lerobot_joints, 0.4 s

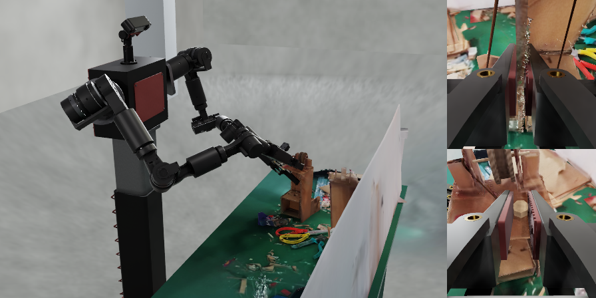R joints -52 75 75 -85 55 52 -21, 609 79 233, 41 74 -53, 87 -49 0, 13. L joints 71 94 -61 -93 24 50 -48, 593 150 140, 81 -33 -49, -37 -93 1, 4. Camera 932 -1678 948, -32 88 -34, 94 34 0
{"right_j1.pos": -52.1, "right_j2.pos": 75.4, "right_j3.pos": 74.9, "right_j4.pos": -84.9, "right_j5.pos": 55.4, "right_j6.pos": 51.9, "right_j7.pos": -20.6, "right_grip.pos": 15, "left_j1.pos": 71.2, "left_j2.pos": 93.8, "left_j3.pos": -61.2, "left_j4.pos": -93.4, "left_j5.pos": 24.4, "left_j6.pos": 50.1, "left_j7.pos": -48.5, "left_grip.pos": 5}

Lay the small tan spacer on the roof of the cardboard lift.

{"right_j1.pos": -52.5, "right_j2.pos": 75.3, "right_j3.pos": 75.0, "right_j4.pos": -84.9, "right_j5.pos": 55.9, "right_j6.pos": 51.2, "right_j7.pos": -21.0, "right_grip.pos": 31, "left_j1.pos": 71.3, "left_j2.pos": 93.8, "left_j3.pos": -61.2, "left_j4.pos": -93.3, "left_j5.pos": 24.5, "left_j6.pos": 50.1, "left_j7.pos": -49.0, "left_grip.pos": 30}
